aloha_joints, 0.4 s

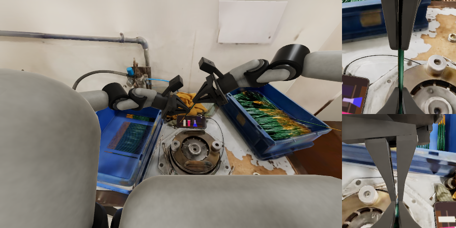R joints -72 69 -71 -123 54 18 -42, 412 -28 270, 3 77 -64, 100 -6 -4, 3. L joints -45 67 -59 -125 45 4 -40, 411 0 222, 1 -91 -42, -100 -1 0, 3. Torso joints 679. Base. Camera 62 61 561, 70 0 -72, 0 -100 0
[-0.792, 1.176, -1.031, -2.181, 0.779, 0.066, -0.705, 0.03, -1.262, 1.198, -1.245, -2.150, 0.950, 0.306, -0.738, 0.03, 0.679, 0.000, 0.000, 0.000]

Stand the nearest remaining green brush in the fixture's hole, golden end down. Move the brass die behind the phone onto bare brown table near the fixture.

[-0.792, 1.176, -1.031, -2.181, 0.779, 0.066, -0.704, 0.18, -1.261, 1.198, -1.247, -2.150, 0.945, 0.301, -0.738, 0.00, 0.679, 0.000, 0.000, 0.000]
